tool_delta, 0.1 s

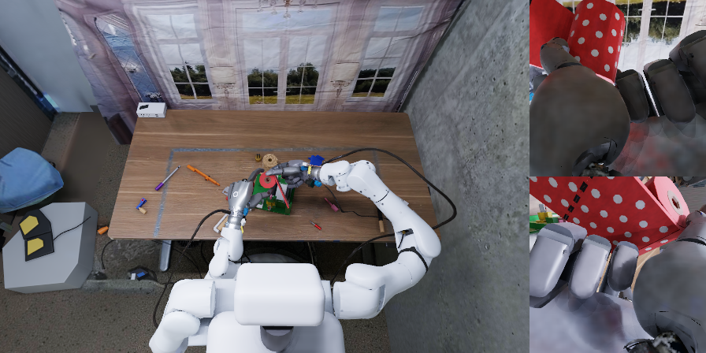R 32 1036 572, -90 30 -31, -10 -84 -53, 78, tips -78 -117 234, -76 -211 234, -26 -135 139, -12 -144 129, 5 -151 122. L 11 1038 549, 56 57 60, -42 -42 80, 67, tips -77 130 219, -78 209 218, -32 147 125, -13 153 117, 9 153 118. Camera 1335, 1 88 48, 100 -1 0

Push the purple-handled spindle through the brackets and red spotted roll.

R500500500500500500457t500500500r500500500 L511505457500503498503t500500500i500499500m500500500
